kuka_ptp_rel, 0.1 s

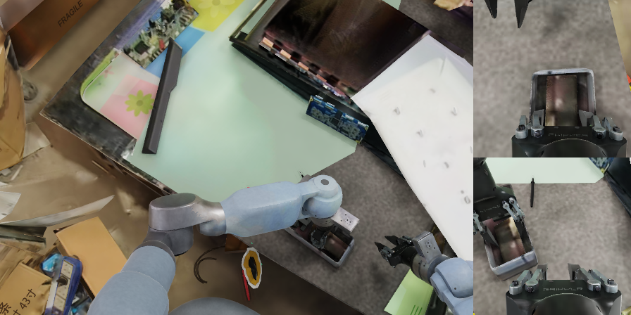R joints 15 47 -88 81 65 -17 -14, 509 -128 396, 23 44 -87, 89 -46 0, 32. L joints 23 -75 29 -66 26 30 65, 451 -7 317, -2 -26 -96, -100 9 0, 55. Camera 100 73 1669, 29 19 -94, 56 -83 0

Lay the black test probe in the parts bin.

R: GRIP(32.2)
L: PTP_REL {A1 -0.19, A2 0.68, A3 -0.08, A4 -1.40, A5 -0.04, A6 0.72, A7 0.80}
L: GRIP(55.1)
